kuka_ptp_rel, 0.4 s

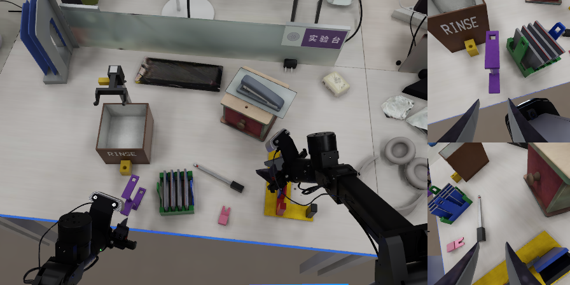R joints 10 94 52 -12 -40 -15, 356 -130 82, 33 70 -63, 69 -64 -35, 39. L joints -10 38 22 -28 6 7, 226 241 85, 66 -24 -72, -35 -94 -1, 41. Camera 1 0 953, 44 0 -90, -1 -100 -1

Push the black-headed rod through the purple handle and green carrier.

R: PTP_REL {A1 8.10, A2 -1.02, A3 -0.55, A4 -2.04, A5 10.67, A6 -6.48}
R: GRIP(38.3)
L: GRIP(41.4)
